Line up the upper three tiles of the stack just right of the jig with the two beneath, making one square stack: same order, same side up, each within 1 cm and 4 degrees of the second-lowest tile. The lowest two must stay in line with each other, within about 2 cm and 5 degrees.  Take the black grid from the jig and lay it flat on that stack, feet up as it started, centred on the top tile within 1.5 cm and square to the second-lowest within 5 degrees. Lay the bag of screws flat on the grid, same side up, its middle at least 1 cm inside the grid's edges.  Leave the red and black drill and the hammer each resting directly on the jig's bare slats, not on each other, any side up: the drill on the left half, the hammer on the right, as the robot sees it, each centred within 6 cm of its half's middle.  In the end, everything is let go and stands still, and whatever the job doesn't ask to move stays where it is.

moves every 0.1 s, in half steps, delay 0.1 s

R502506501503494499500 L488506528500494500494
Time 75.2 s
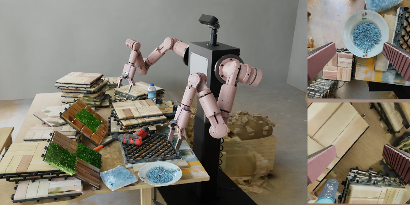C521 R447685793470595491416478550081e482655838 L523686586473596492467499595082e575660580

R508512503505486493500 L474508554502488501494
R509516505505480491500e497480537 L460512586504484501500e453498536
R509518505505476491500e496474545 L453516604504480501500e444496548
R509520512508474490500 L451518612502482501500
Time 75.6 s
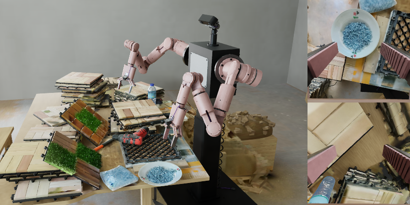C521 R447688794475596490409480537081e482653842 L516689603475596490454497589076e567661589

R509522510508474490500 L449518616502482501500
R510522508508474490500 L449518618504480501500
R510522508509474488500e494476521 L449518618504478501500e452486578
R511522506509474488500e492474521 L447516617504478501500e455478577
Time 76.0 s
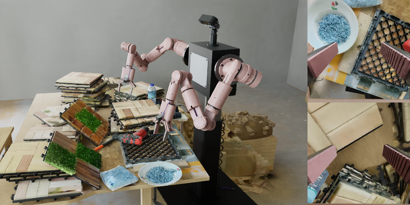C521 R449693795484598492402485516081e481650847 L506694627476597489440494579076e557660606

R509520510510472491500 L448516615501480503500
R510520508508472490500 L449516616503478503500
R508520507508474490500 L449516616504478501500
R509520505508474490500 L449516616504478501500
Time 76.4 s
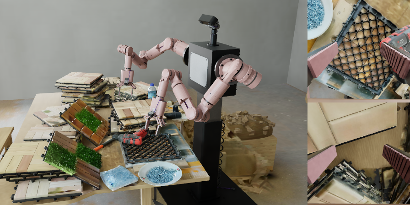C521 R450697796491600495401491494081e480647849 L495698652478597488427492568076e550654625

R509520505508474490500 L448516615504478501500
R509518505507476492500 L452516608502480501500
R509514505505480491500 L454512603501480503500
R507510505505486493500 L463506578501484503500e479428556
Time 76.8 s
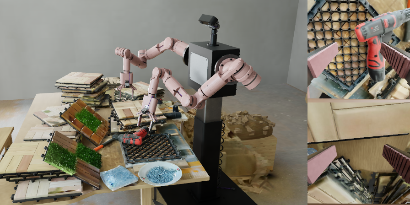C521 R452701798498600500403497475081e480646849 L485703675480597486416490554076e545644642

R506508502504490495500 L474502554502490501500e481434536
R504504499501494496500 L482498521
L494496506
L496498499
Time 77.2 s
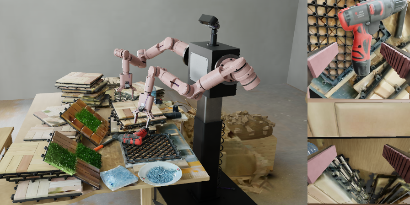C521 R452702798499600501404499471081e480646848 L482703682480597486414490550076e543635649

L497498497
L496498499
L496498499
L497498497
L497498497
L496498499
L496498499
L496498499
L496498499
L497498497
L497498497
hold
L496498499
L496498499
hold
R500530500 L489520496510504495500
R500560500 L479544492521508489500
R505574504 L479556486519506490500
R504576501 L483556489513504494500
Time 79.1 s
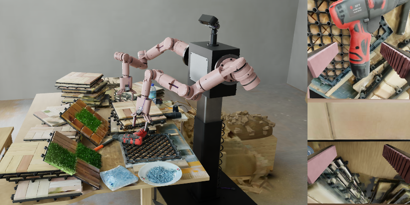C521 R452712798499600501404499471081e482649848 L479710682485599498416488553076e542635645

R505552491 L489548494505502498500e493496485
R507524481500498500500 L494536494e495492492
R503508469499494502500 L494530494
R502502460500488500500 L494528498
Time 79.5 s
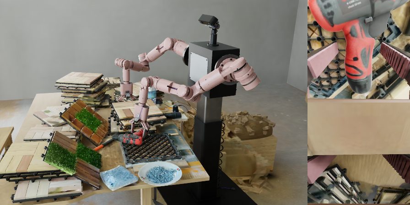C521 R452720795498600502405499469081e484653846 L477719681486599501416488553076e541635643

R501500458500488500500 L498516499500500500460
R501498456498488499500 L500502500500500500460
R503498456498490499500 L499500497500500500460
R502498458499492502500 L499500497500500500460
